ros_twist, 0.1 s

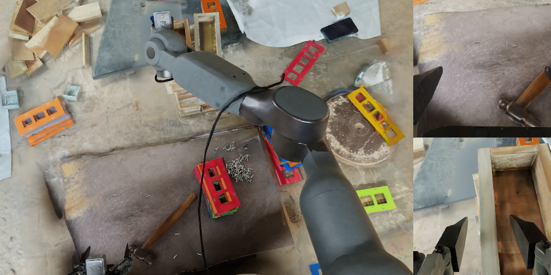R 827 -92 315, 67 -9 -74, -15 -99 -1, 46. L 301 204 188, 80 -14 -59, -17 -99 -1, 101. Camera 105 -19 1161, 41 -11 -91, -26 -96 0

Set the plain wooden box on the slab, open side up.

right_twist: {linear: {x: 0.000, y: 0.000, z: 0.000}, angular: {x: 0.00, y: 0.00, z: 0.00}}
right_gripper: {position: 0.046}
left_twist: {linear: {x: 0.000, y: 0.000, z: 0.000}, angular: {x: 0.00, y: 0.00, z: 0.00}}
left_gripper: {position: 0.101}
